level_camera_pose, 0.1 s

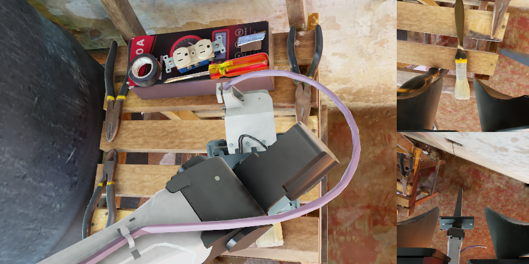R 278 370 351, -12 90 43, 97 1 26, 87. L -96 612 114, -9 87 48, 100 8 4, 57. Camera 685, -28 91 30, 96 29 0
R570592338488590543597501526087 L476653279491587548600508504057

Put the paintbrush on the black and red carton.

L475656278486587548599513506056
